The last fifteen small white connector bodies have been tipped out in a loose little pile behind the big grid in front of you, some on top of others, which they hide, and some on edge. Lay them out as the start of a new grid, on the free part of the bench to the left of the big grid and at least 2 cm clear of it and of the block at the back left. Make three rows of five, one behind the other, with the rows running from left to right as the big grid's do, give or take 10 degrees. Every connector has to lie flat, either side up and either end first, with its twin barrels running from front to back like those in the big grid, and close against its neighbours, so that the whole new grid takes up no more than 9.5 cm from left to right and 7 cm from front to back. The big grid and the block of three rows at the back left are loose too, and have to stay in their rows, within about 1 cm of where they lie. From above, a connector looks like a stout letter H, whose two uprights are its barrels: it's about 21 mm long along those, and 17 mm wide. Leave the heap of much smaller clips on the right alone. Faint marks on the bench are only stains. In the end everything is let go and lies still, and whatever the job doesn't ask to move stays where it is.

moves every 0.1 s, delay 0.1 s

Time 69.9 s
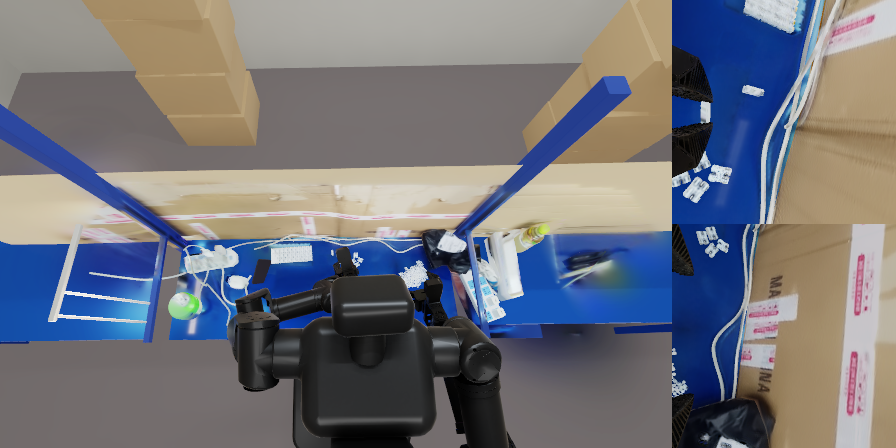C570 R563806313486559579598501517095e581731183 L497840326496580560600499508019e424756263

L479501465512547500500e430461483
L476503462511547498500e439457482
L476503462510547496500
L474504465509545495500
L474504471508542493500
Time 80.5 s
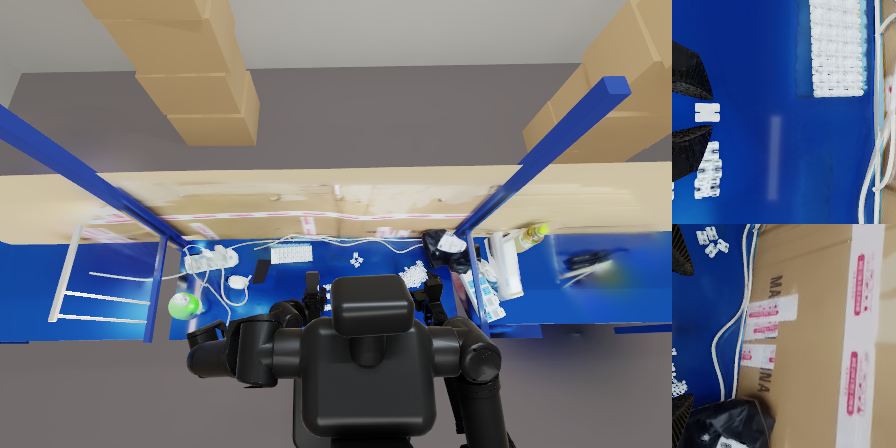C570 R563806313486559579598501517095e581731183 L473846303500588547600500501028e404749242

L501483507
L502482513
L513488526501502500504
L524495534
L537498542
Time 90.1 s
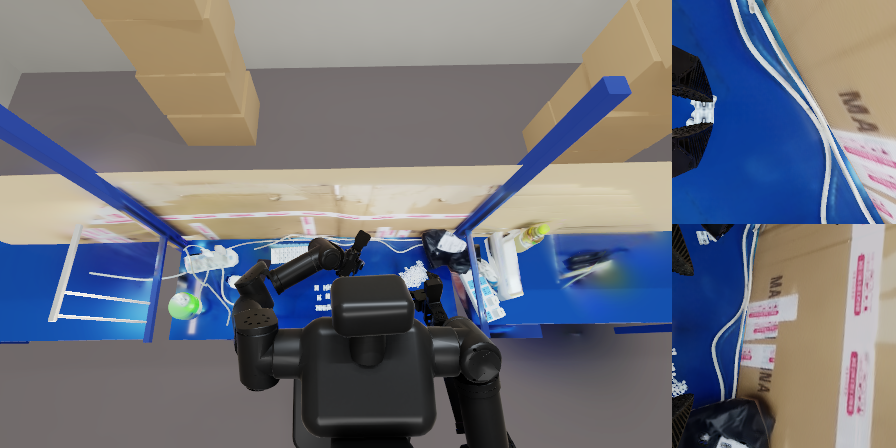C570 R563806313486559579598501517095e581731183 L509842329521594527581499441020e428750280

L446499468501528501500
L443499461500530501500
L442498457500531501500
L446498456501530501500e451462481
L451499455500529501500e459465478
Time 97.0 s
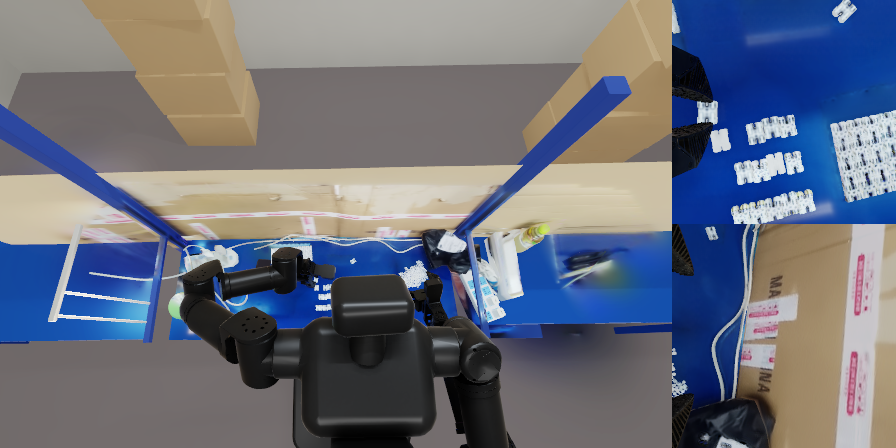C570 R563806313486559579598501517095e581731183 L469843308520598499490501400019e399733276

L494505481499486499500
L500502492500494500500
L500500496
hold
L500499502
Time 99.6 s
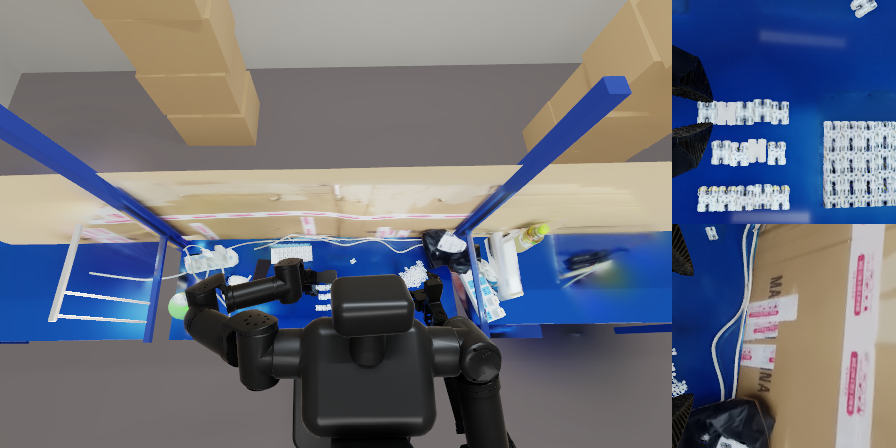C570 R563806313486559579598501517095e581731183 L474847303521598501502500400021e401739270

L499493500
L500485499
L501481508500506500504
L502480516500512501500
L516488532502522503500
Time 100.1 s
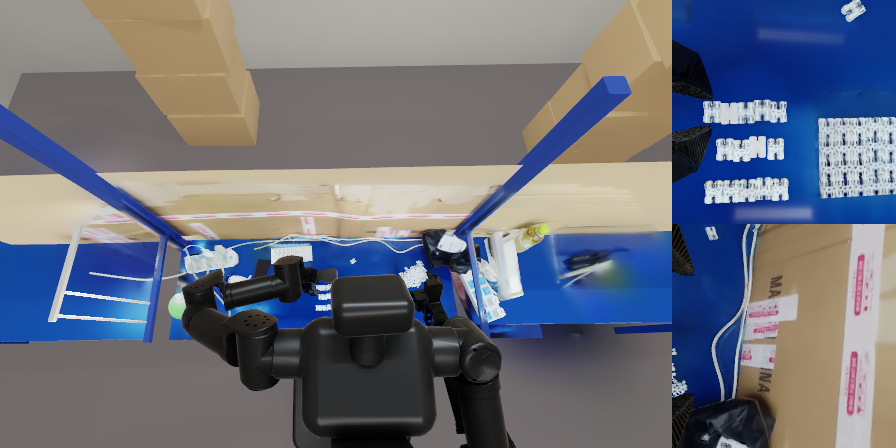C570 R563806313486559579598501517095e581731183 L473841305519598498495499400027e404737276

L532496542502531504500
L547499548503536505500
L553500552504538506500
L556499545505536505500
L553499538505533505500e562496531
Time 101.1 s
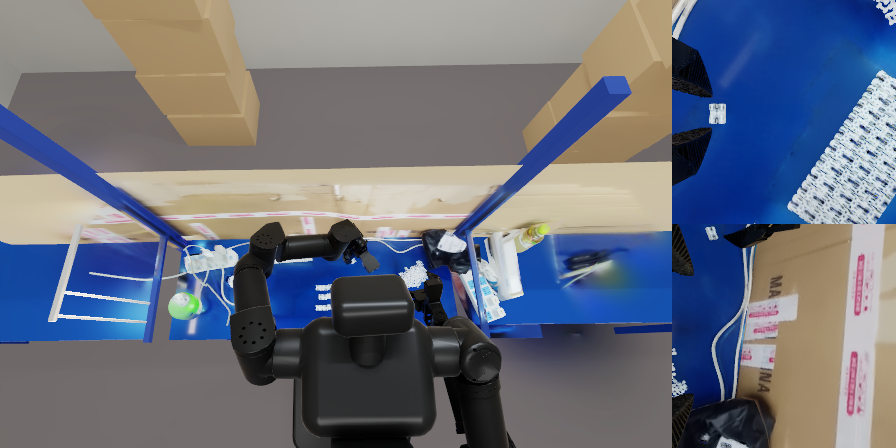C570 R563806313486559579598501517095e581731183 L511840332504600494418500443029e440732305

L498501501
hold
hold
hold
hold
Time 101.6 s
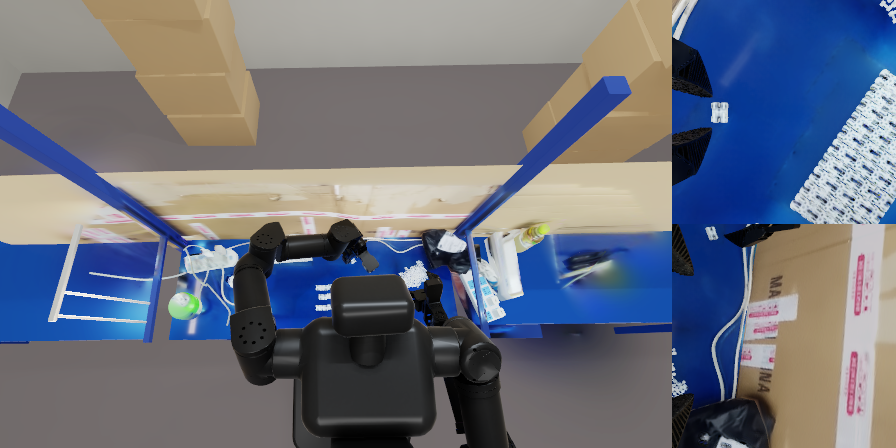C570 R563806313486559579598501517095e581731183 L511840332503600494418500443029e440733305

L500507499
L501513499
L501519496
L501522496
L501515497
L501507498
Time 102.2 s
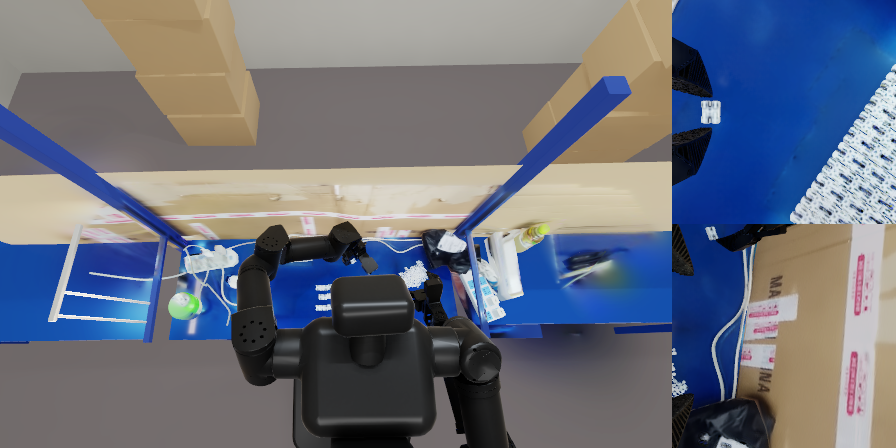C570 R563806313486559579598501517095e581731183 L511848331503600494418499442029e443735303

L501502499501500499484e498505496
L501501499500500499484e497505496
L500493498499499500487
L499486500500499500494
L489485498501494499494
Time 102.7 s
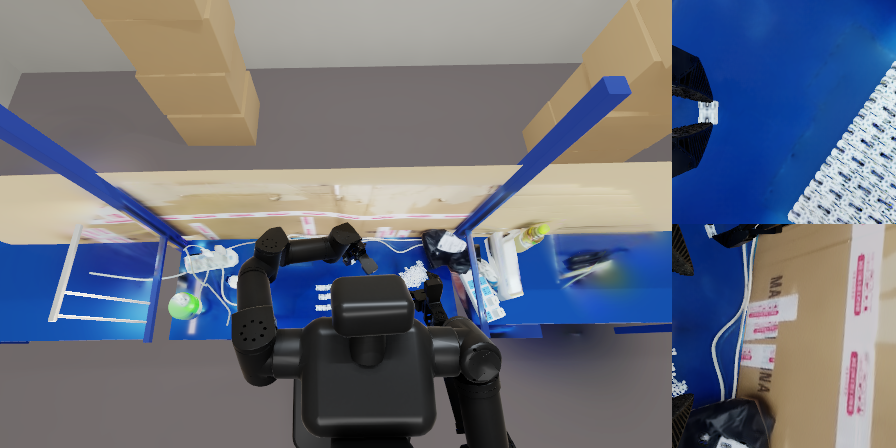C570 R563806313486559579598501517095e581731183 L510846331504600494418499442019e439736301

L478488496501487500494
L465494482500480500504
L459498468499475499500
L452501453498471499500e449516459
L451500447499469499500e451517451
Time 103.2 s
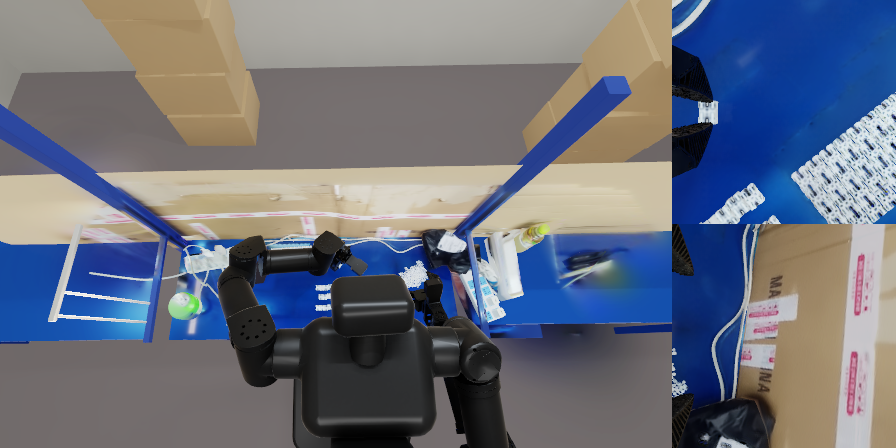C570 R563806313486559579598501517095e581731183 L491842322505600498447501415019e422738292

L456502442499469498500
L460502443499470499500
L471504448498474499500
L482506454498478499500
L493505469498486499500
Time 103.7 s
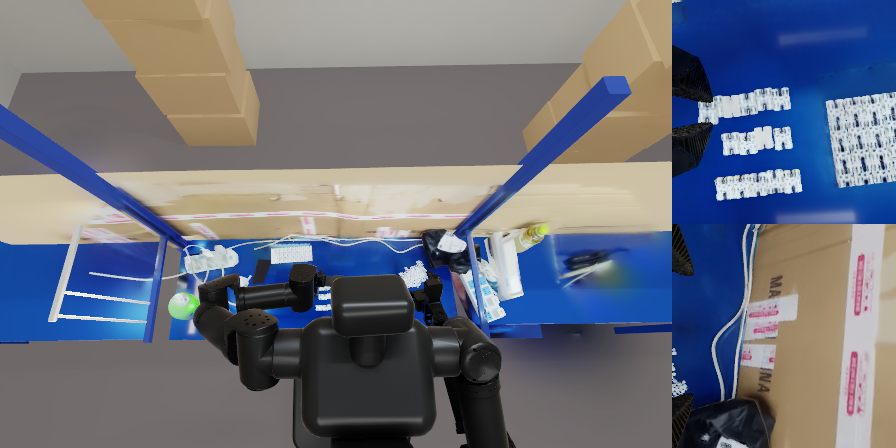C570 R563806313486559579598501517095e581731183 L472844298506600501496502400019e407744270

L499504481498493499500
L501501494500497499500
L501500497
hold
hold
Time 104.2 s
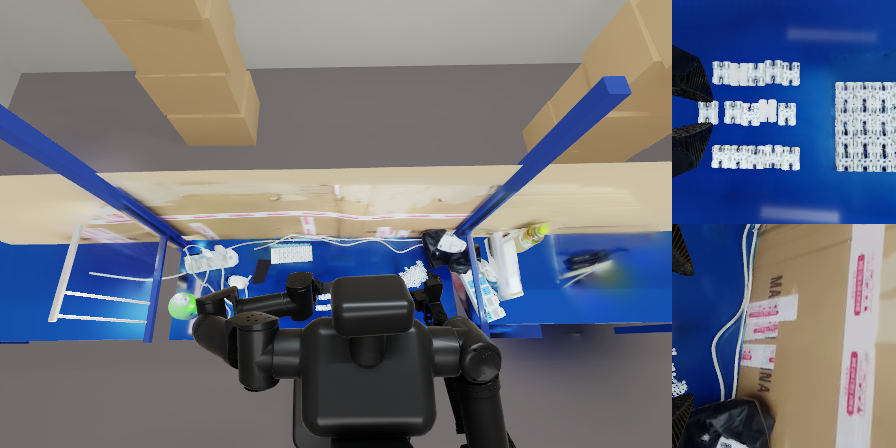C570 R563806313486559579598501517095e581731183 L471845294507600500502500400019e406747263

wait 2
L502503499
L502506500
L501508500
L501507500
L503505500
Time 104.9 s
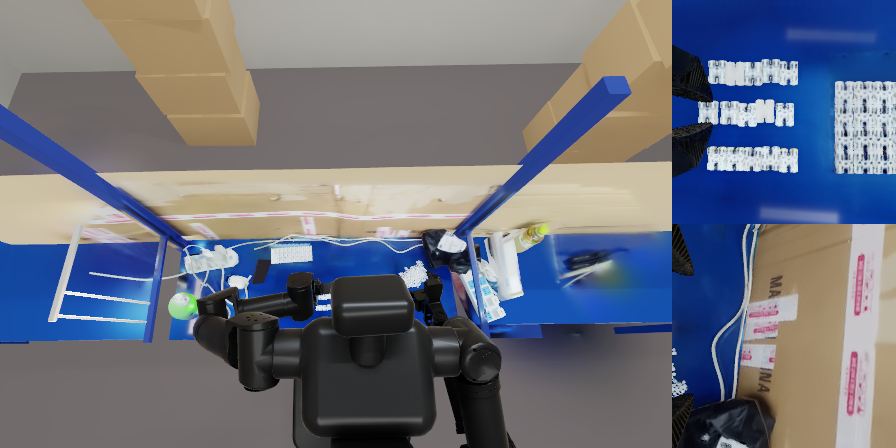C570 R563806313486559579598501517095e581731183 L472847294507600500502500400019e407748263

L505502500
L503500500500499500514
L500500500500499501505
L500497500
L501494500
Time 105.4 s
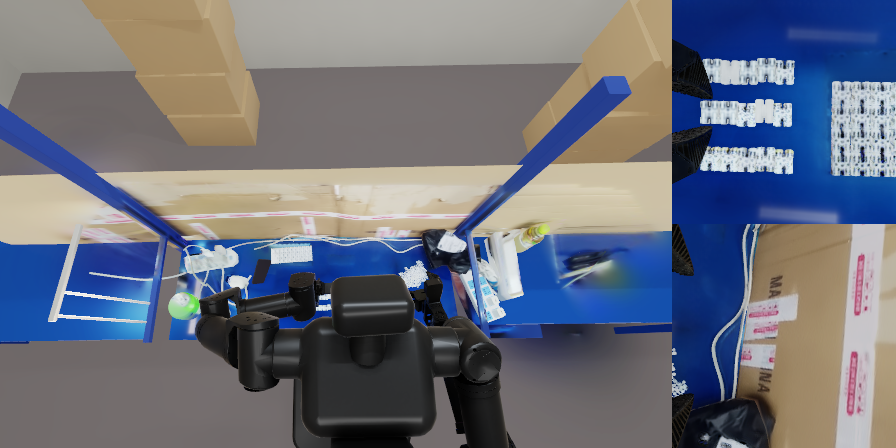C570 R563806313486559579598501517095e581731183 L473847293507600500503500400025e408749262

L502493500500495499530
L501493499500490499530
L504498494500481499540
L508501492500473499540e524526458
L511504486499465498538e544534431
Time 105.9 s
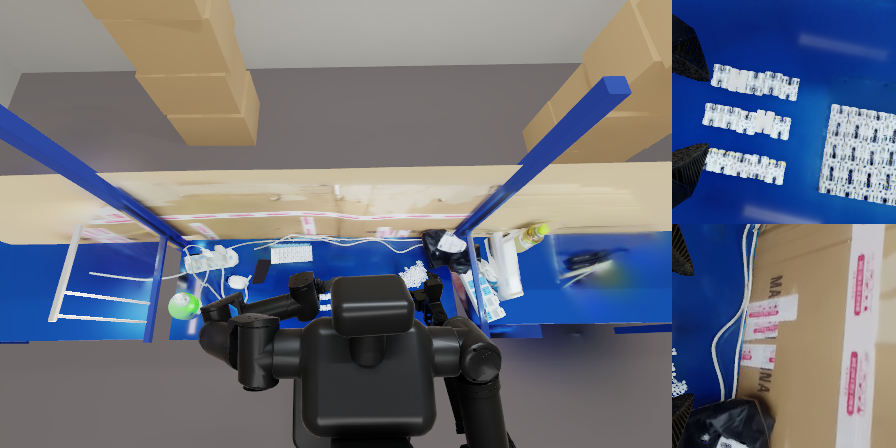C570 R563806313486559579598501517095e581731183 L474845294507600504528502404069e417754252

L510506482499459497526
L510510473497454496513
L508512470497451497500
L508511473498454498500e590491441
L507508478500458496500
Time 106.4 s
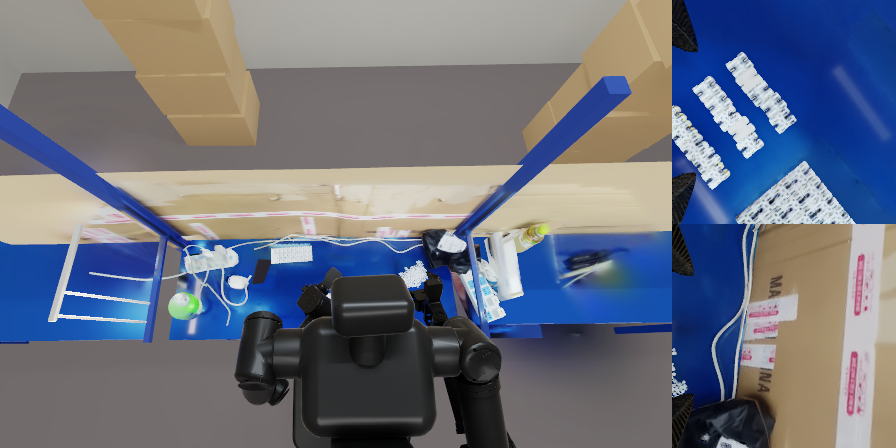C570 R563806313486559579598501517095e581731183 L479847289504599512587502451096e447763220

L505503487499475498500
L499499494500473501500e492498494
L503498493500466500500
L502497494500467500500
L499496492499467500500e491495488
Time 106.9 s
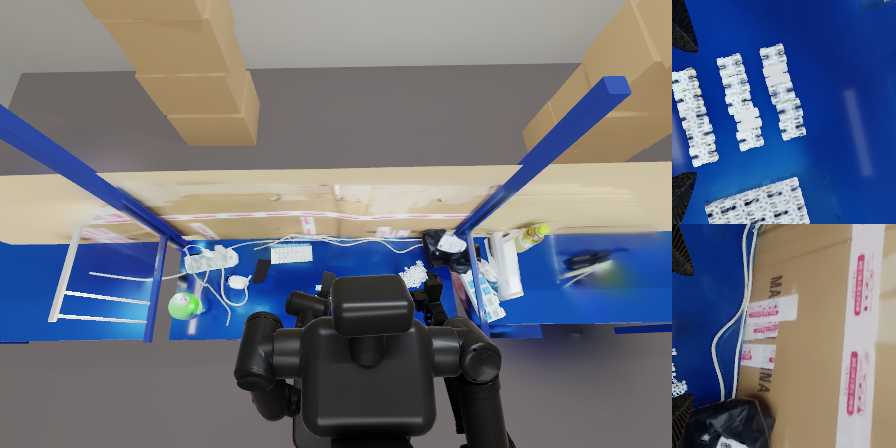C570 R563806313486559579598501517095e581731183 L483850286504599515598499480095e455760212

L494496491498474501500e493496490
L491498490497483501500e495497493
L493502493498495501500
L498501498
hold
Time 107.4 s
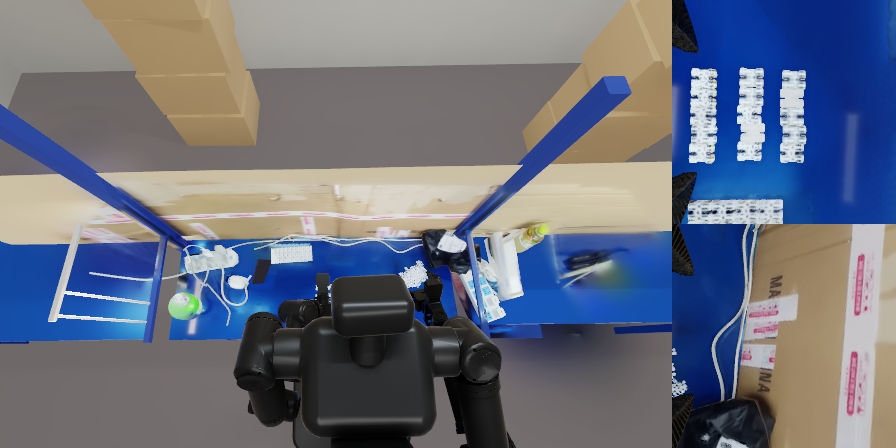C570 R563806313486559579598501517095e581731183 L482849284500599514600500502095e453759210

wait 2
L502503499
L502505500
L502507501500501500500
L502508502e482504510
L502507501500501500495e479504510
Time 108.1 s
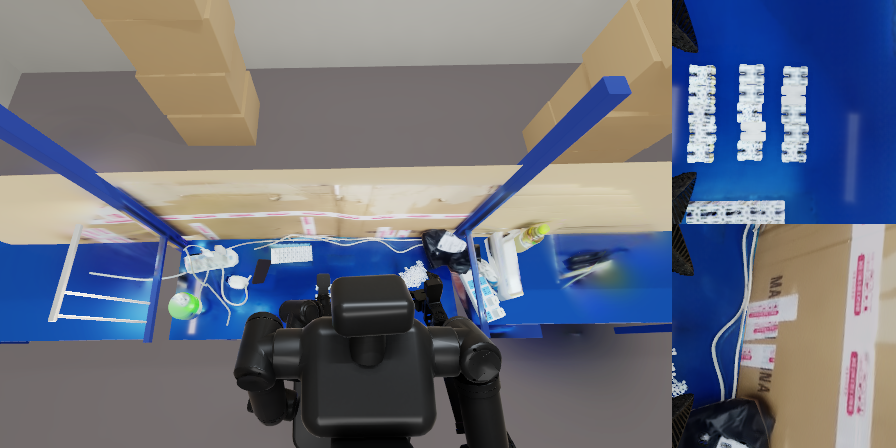C570 R563806313486559579598501517095e581731183 L483851284501599514600499502095e452759210

L498507501500502501495
L500503501500501500482
L501500501500500500484
L500500501500500500488e484501508
L500500502500500500495e480502510
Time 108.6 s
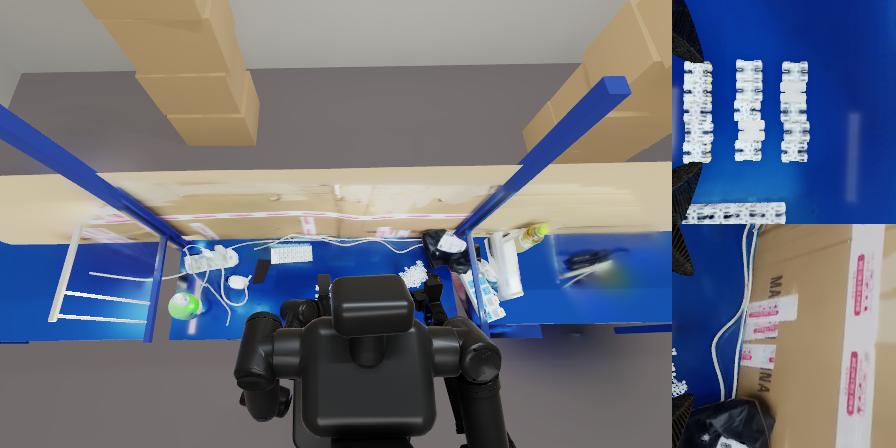C570 R563806313486559579598501517095e581731183 L483852284501599514600499502082e447760213

L497501506500501501495
L500500509500499500495
L499500511500498500505
L498500512e483504518
L498500510e479503518
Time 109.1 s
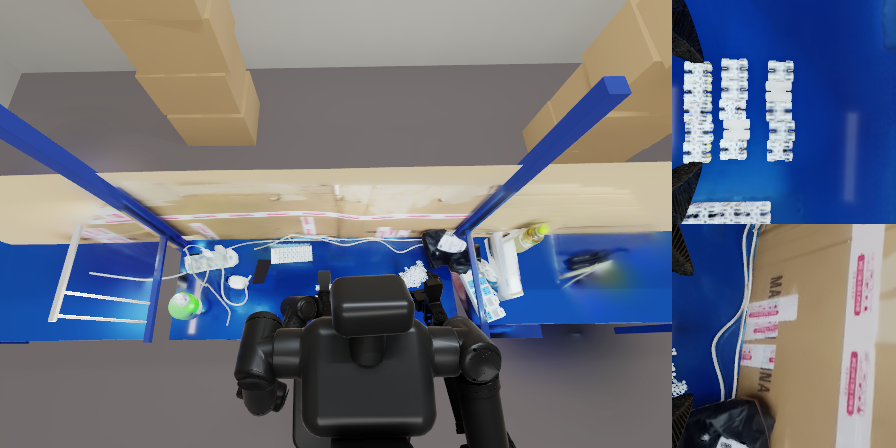C570 R563806313486559579598501517095e581731183 L483852288501599514600499502082e444761217

L495501508
L499500503499499500514
L498500500499499500513
L499496500499499500511e483499508
L499493501499499500506e481499510
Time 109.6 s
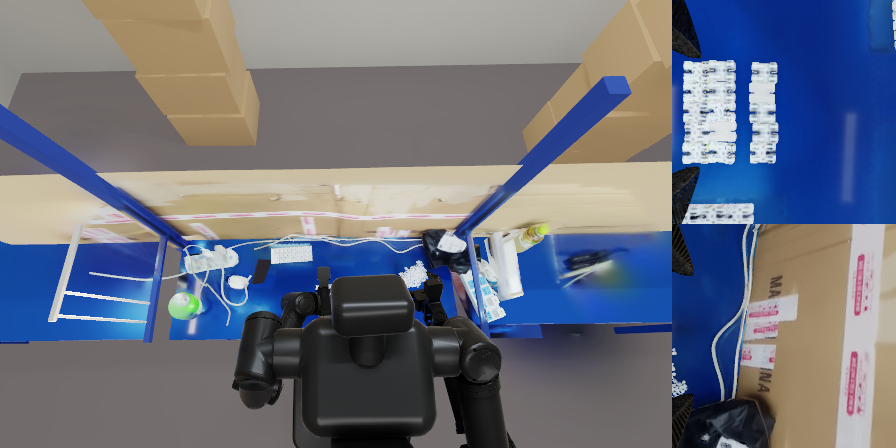C570 R563806313486559579598501517095e581731183 L483852290501599514600499502093e440762221

L496492506
L498492510
L498494512
L498498510e489501515
L497500504e488500511
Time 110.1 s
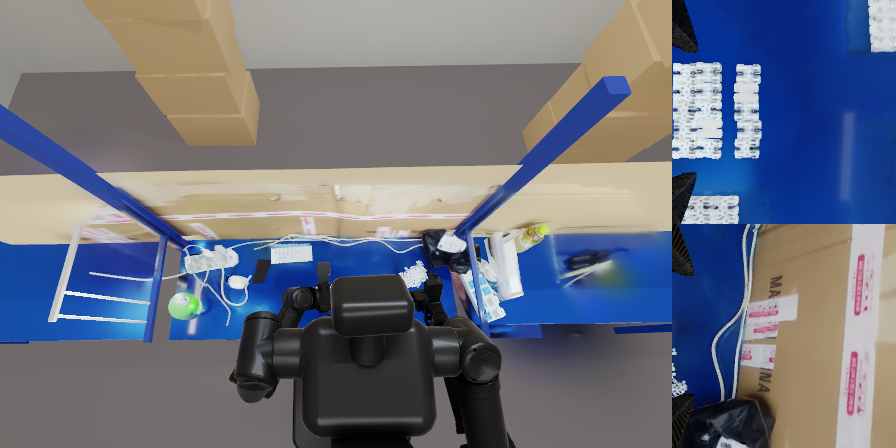C570 R563806313486559579598501517095e581731183 L483849295501599514600499502095e437763225

L496500500
L498500497
L498500497
L497500497
L497501497
L498501499
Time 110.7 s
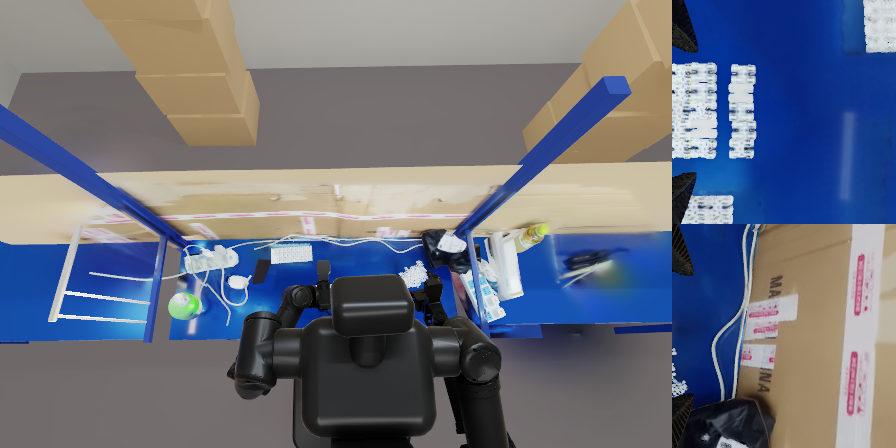C570 R563806313486559579598501517095e581731183 L482849295500599514600499502095e436763227

hold
hold
hold
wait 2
L500500505
L500500509500501501500
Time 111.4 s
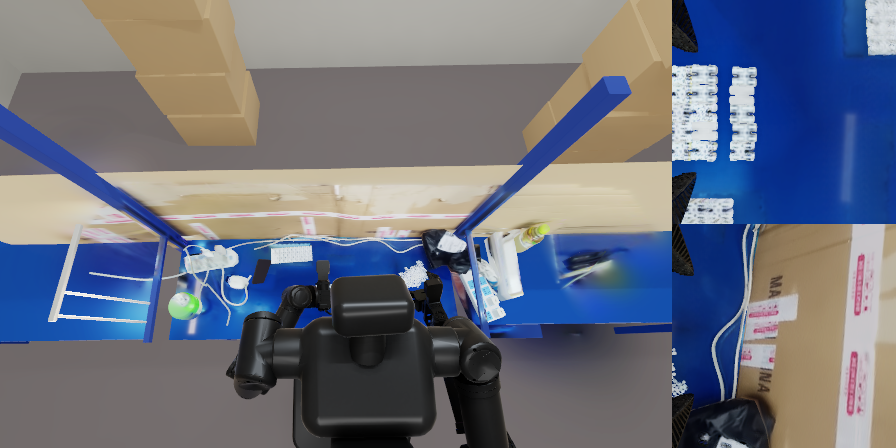C570 R563806313486559579598501517095e581731183 L482849295500599513600500503095e435763229

L500501516
L502503521e497503522
L502505520e495502522
L499507516501501500500
L501507507501501499495
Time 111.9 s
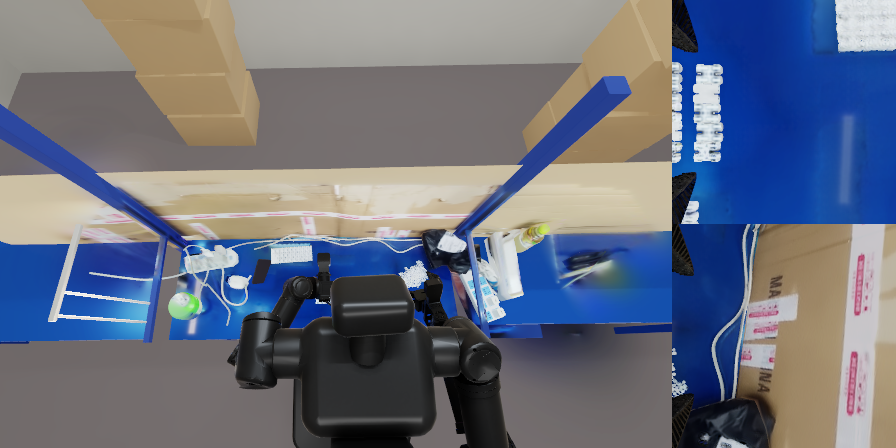C570 R563806313486559579598501517095e581731183 L483851303500599514600499501095e435764236

L499506503500501500495
L500503500500500501482
L500500501500500500484
L501499499500500500488e493498504
L501499498500500500494e492498504
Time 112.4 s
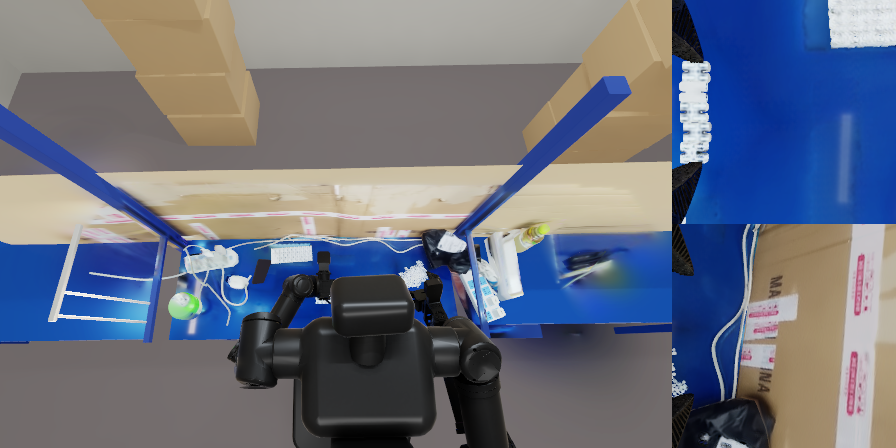C570 R563806313486559579598501517095e581731183 L482853304500599514600500502082e434764238

L499500496500501500495
L500500494500500500495
L500500492500499500505
L500500490
L500500491
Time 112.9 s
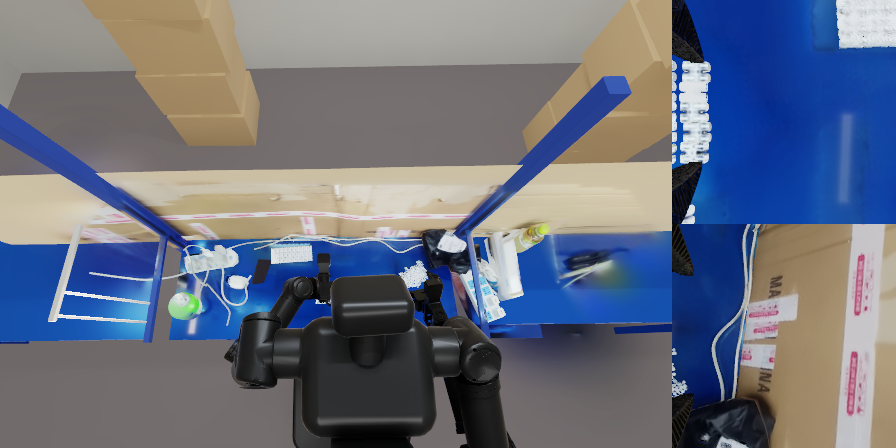C570 R563806313486559579598501517095e581731183 L482853302500599514600500501082e432764237

L500500493
L500499496500499500514
L500499498500499500513
L501487496500500500510e493498498
L501475493500500500505e492497494
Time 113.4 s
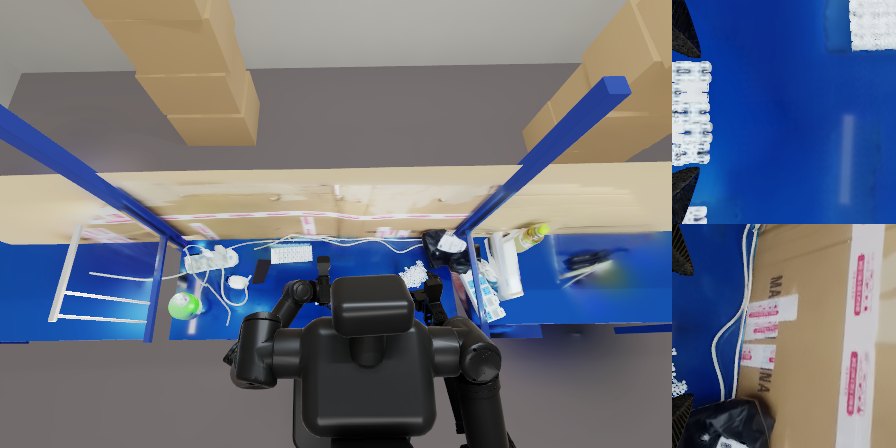C570 R563806313486559579598501517095e581731183 L482851299499599514600501502093e431763233

L501470479
L501470464
L502483461
L503495467
L501499481
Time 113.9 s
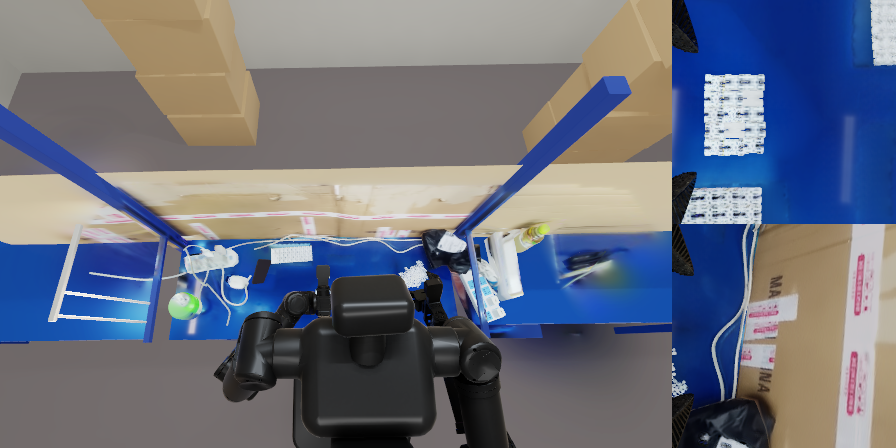C570 R563806313486559579598501517095e581731183 L482840286499599514600501502095e427760224

L502499492
Le502500496
hold
L501499499
hold
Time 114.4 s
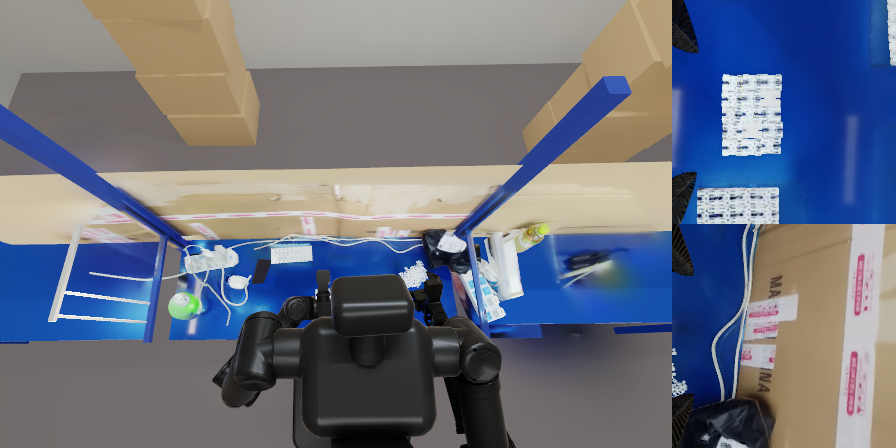C570 R563806313486559579598501517095e581731183 L482840285499599514600501502095e427759221

hold
hold
hold
hold
hold
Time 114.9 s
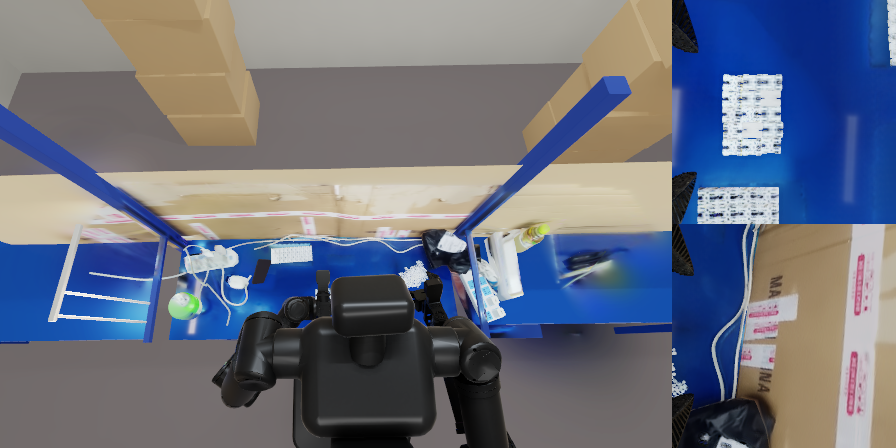C570 R563806313486559579598501517095e581731183 L482840284499599514600501502095e427759221

hold
hold
hold
hold
hold
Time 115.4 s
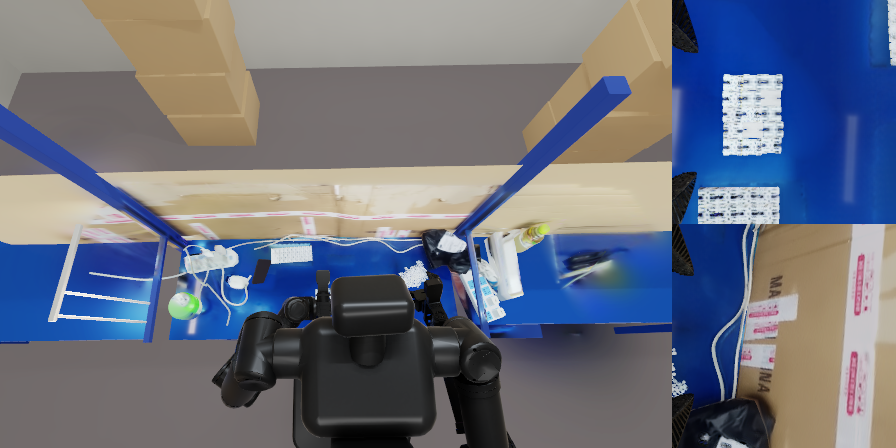C570 R563806313486559579598501517095e581731183 L482840284499599514600500502095e427759221

hold
hold
hold
hold
hold
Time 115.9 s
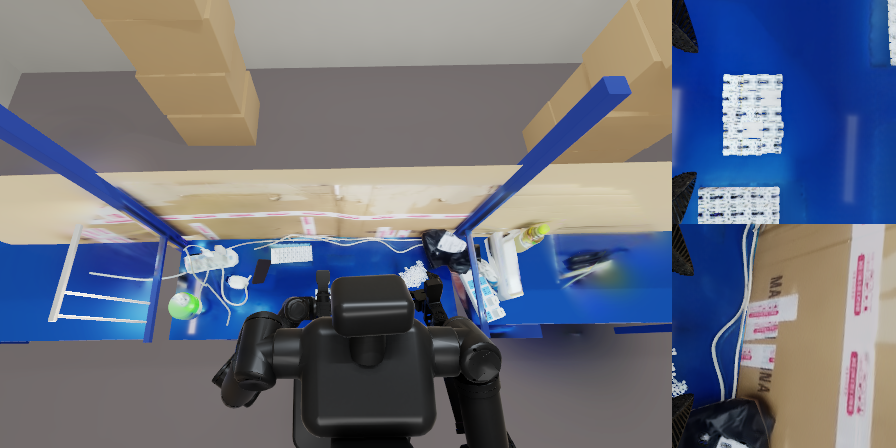C570 R563806313486559579598501517095e581731183 L482840284499599514600500502095e427759221

done
